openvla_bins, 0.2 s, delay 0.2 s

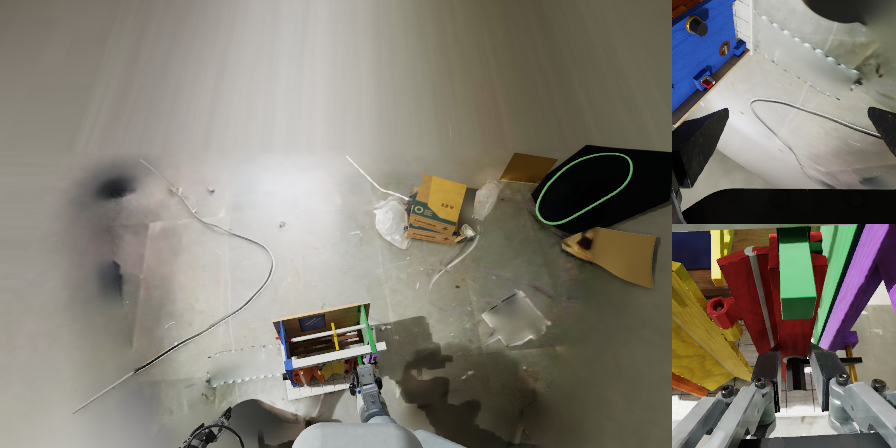R 70 419 1395, -13 -32 94, 98 -19 7, 22. L -322 520 1268, 17 -23 96, -79 55 28, 101. Camera 1564, -2 -50 -87

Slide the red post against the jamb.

134 127 129 126 128 129 0 128 128 128 128 128 128 255
